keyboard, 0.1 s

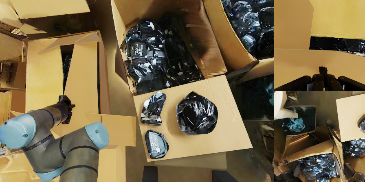R 480 238 -80, 0 88 48, -100 -2 3, 87. L -388 599 3, -17 96 23, -2 -24 97, 1. Camera 847, -12 99 12, 99 12 0

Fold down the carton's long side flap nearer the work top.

L> a2 f6 s1 x1
